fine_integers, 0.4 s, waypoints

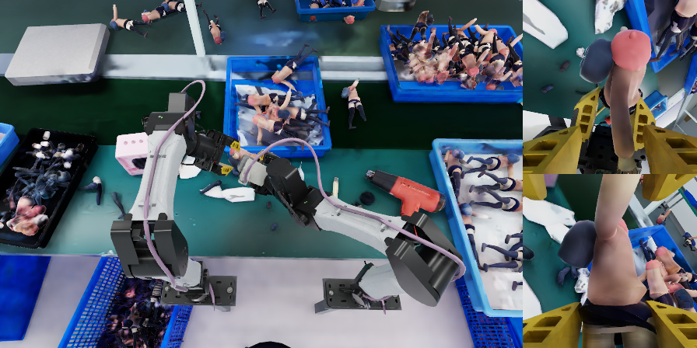R 319 72 170, 75 51 -42, 65 -44 62, 47. L 307 137 223, 20 -61 -76, 79 -36 50, 45. Camera -96 46 890, 47 2 -88, 2 -100 -1
31925,7182,16972,20162,16072,16410,4657,30713,13698,22296,21450,11789,-1678,4541

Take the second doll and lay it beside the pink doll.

32539,2294,18588,21504,15139,15437,136,31900,16471,23398,22239,9847,-379,4600
